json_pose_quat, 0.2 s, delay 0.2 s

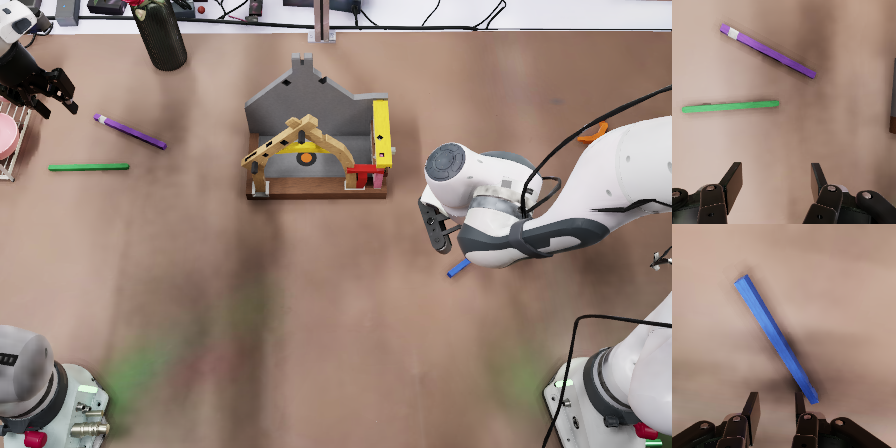R 310 -341 99, 6 -44 -90, 98 21 -4, 32. L 518 532 259, -2 -24 -97, -2 -97 24, 60. Camera -188 0 1147, 45 -2 -89, -1 -100 1
{"right": {"position": [0.310, -0.341, 0.099], "rotation": [0.164, 0.611, 0.759, -0.156], "gripper": 0.032}, "left": {"position": [0.518, 0.532, 0.259], "rotation": [0.123, 0.992, -0.013, -0.007], "gripper": 0.060}}

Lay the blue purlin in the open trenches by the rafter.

{"right": {"position": [0.319, -0.354, 0.086], "rotation": [0.225, 0.456, 0.852, -0.123]}, "left": {"position": [0.519, 0.534, 0.261], "rotation": [0.121, 0.993, 0.009, 0.001]}}
